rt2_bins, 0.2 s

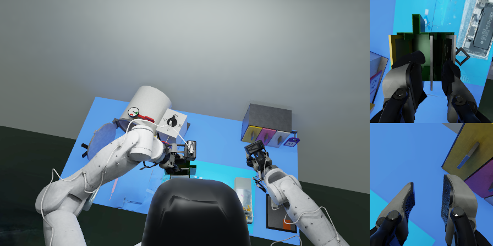R 508 -269 149, 81 32 -48, 45 -88 17, 30. L 396 33 215, 2 -50 -87, -100 -3 0, 17. Camera 64 4 1167, 48 2 -87, 5 -100 1

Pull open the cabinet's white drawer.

0 136 90 127 141 122 85 191 128 129 128 127 128 128 221
